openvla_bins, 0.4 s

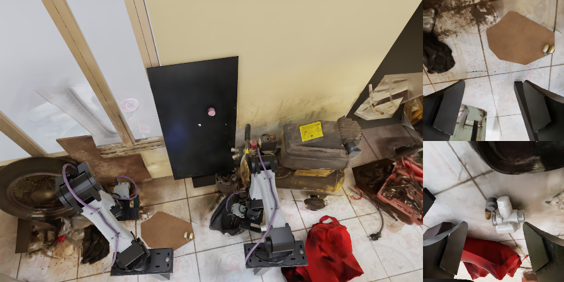R 229 416 1305, -2 61 79, 24 -76 60, 85. L -369 323 1135, 2 15 99, 100 -5 -1, 87. Camera 1443, -2 -54 -84

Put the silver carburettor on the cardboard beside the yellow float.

156 127 131 130 115 110 249 128 128 128 128 128 128 255
